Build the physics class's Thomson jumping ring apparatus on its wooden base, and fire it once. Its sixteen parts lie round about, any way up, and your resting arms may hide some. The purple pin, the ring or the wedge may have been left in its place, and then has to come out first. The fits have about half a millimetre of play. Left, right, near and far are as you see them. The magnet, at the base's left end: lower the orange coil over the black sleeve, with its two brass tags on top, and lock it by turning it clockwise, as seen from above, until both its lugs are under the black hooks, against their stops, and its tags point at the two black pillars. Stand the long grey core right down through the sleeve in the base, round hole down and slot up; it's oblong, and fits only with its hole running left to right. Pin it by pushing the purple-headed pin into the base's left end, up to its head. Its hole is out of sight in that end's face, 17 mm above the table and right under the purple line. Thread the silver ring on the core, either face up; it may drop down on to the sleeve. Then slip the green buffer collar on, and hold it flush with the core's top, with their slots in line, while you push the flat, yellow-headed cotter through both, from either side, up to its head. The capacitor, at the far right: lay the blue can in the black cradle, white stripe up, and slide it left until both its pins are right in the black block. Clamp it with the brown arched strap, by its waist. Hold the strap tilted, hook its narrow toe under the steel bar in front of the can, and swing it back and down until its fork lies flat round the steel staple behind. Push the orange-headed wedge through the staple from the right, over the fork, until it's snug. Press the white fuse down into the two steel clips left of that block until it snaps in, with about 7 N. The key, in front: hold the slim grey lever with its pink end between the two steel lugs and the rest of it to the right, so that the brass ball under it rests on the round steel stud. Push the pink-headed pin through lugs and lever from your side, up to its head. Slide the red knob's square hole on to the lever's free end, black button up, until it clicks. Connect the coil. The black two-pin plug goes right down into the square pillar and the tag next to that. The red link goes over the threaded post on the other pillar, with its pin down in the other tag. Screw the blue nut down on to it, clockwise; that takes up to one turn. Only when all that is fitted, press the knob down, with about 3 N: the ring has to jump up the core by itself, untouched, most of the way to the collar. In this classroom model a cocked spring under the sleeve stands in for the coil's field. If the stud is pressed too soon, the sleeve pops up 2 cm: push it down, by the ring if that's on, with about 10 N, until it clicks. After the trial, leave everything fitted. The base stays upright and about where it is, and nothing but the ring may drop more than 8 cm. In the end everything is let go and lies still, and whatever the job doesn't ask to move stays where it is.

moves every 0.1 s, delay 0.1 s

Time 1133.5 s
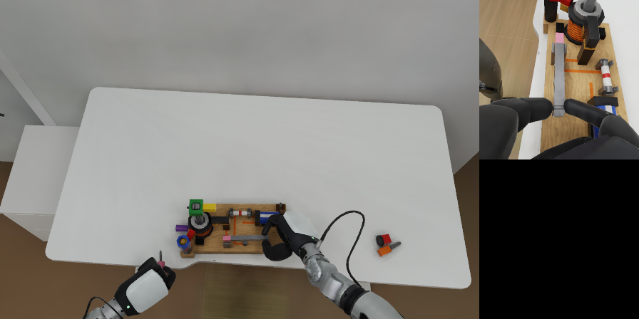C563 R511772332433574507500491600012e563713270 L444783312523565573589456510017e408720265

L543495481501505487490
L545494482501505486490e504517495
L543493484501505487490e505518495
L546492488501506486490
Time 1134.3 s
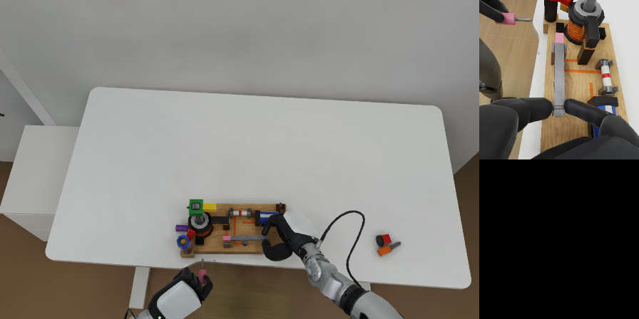C563 R511772332433574507500491600012e563713270 L471780308546552572575434499017e413732267

L529496501499504490490
L522496500499503492490
L517498501499502494490
L515500502499502496490e505508498
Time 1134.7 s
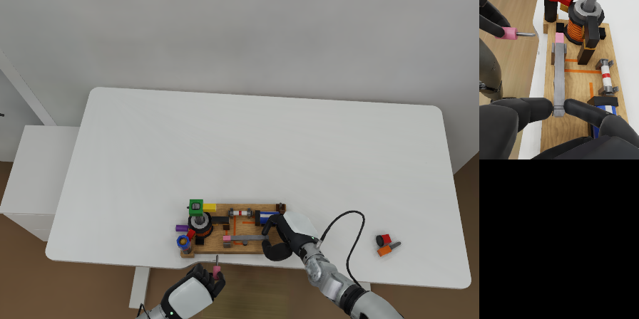C563 R511772332433574507500491600012e563713270 L478780311552547571569428498017e417736269

L514501502499502497490
L513500500500503497490
L512499496499504497490
L511500495499503497490
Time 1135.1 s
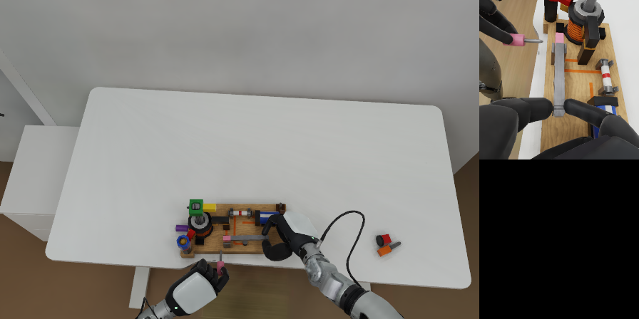C563 R511772332433574507500491600012e563713270 L479781313552547571569427498017e418738269

L511501496499502497490
L511502497499502497490
L510502496499502498490
L509501494498502498490
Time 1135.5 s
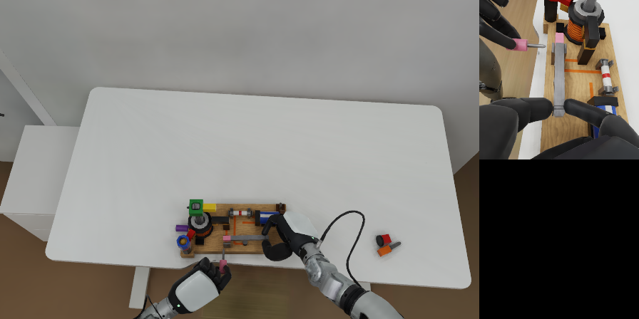C563 R511772332433574507500491600012e563713270 L481782315553547571568427497017e420739270

L508498493499502498490
L507498493499502497490
L507498493499502497490
L507498493499502497490
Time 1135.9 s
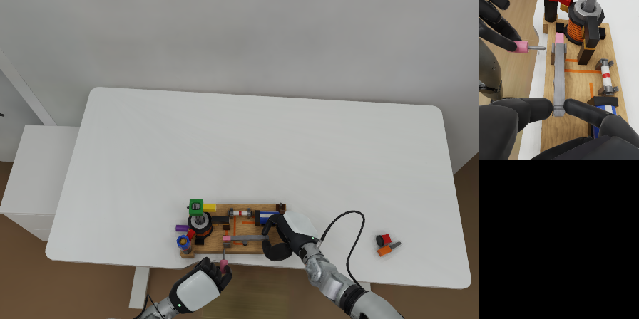C563 R511772332433574507500491600012e563713270 L481783315553546571568427497017e420740270

L507498492498502498490
L507497493499502498490
L505498494
L503500496
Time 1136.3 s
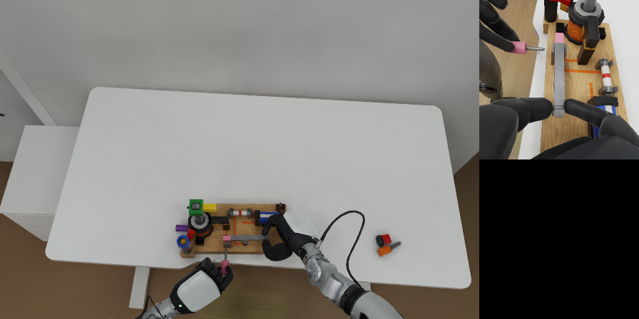C563 R511772332433574507500491600012e563713270 L482782314554546570567426497017e420740270

L502501497
L501500498
hold
hold
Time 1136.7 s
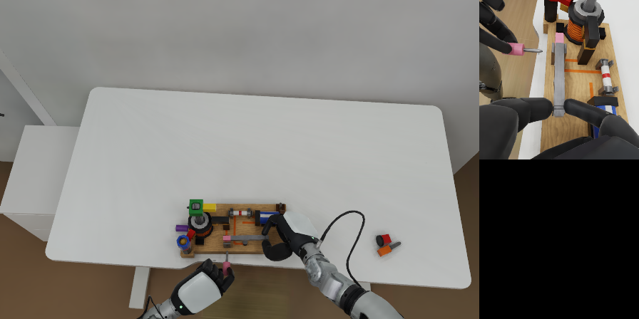C563 R511772332433574507500491600012e563713270 L483782313555546570567426496017e420740270

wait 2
R500502501 L499501501
R500504501499500501494 L499501502
R500506501 L499501503499499500490
R500506500499500502494 L499500504
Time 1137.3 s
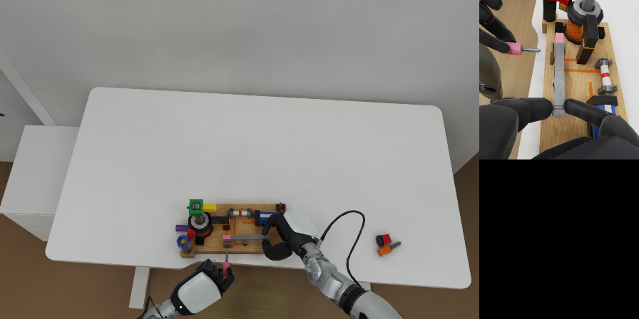C563 R512773333433574507501492600012e563714270 L483782313555546570567426496017e420740270

R500507499499499502494 L499500505
R500507499498499502494 L499499506
R499507499 L498499507500498500490
R499507499 L498499508
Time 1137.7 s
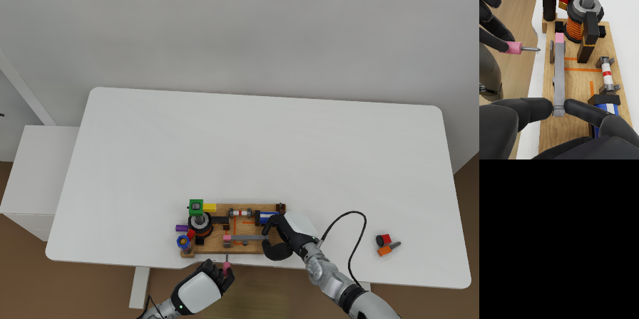C563 R512775333431572505501493600012e562716271 L483782313555547569567426497017e420740270

R499507499 L498499508500497500490
R500507499 L498499509
R500508498 L498499509
R500509498 L499498508
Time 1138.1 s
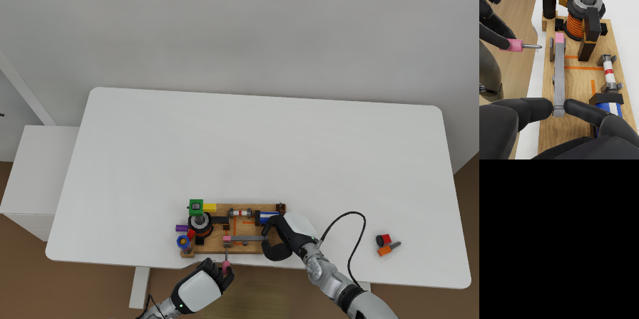C563 R511777333431572505501493600012e561717271 L483782314554547570567426498017e420740270

R500507499 L498499507
R500507499 L499498507
R500507499 L499499506
R500506500 L499498505
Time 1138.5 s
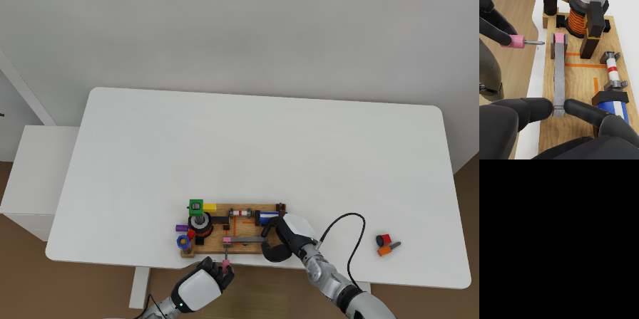C563 R511780333431572505500494600012e561718271 L483782315554547570567426498017e420740270

R500504499 L499498505
R500502499 L499499505
L499499504
L499499503
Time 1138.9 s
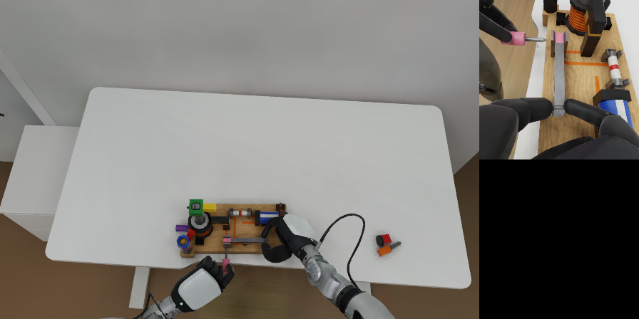C563 R511780333431572505500494600012e561719271 L483782316553547570567426499017e420740270

hold
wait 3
L500500501
R500501499501501499494 L500500502
L501500502
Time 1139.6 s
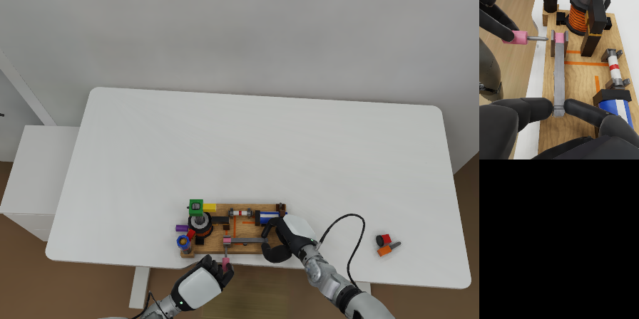C563 R511780333431572506501493600012e561719271 L482782316553547571567426499017e420740271

L501500502
L501500503
L501500504
L501500505
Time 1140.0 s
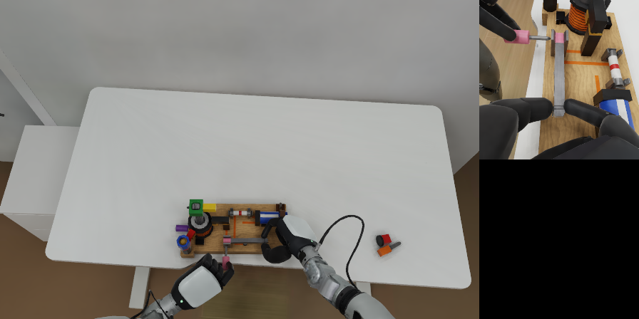C563 R511780333431573506501493600012e561719271 L482782317553547571567426499017e421740271

L501500505
L500500505
L500500505
L500500506
